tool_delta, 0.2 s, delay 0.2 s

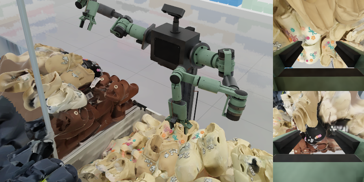R -354 821 1948, -34 84 -43, -72 6 69, 75. L 231 1106 1233, 13 99 -3, -77 12 62, 75. Camera 2248, 0 56 83, 100 0 0

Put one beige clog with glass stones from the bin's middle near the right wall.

R500500500500500500500 L564498467536518460500
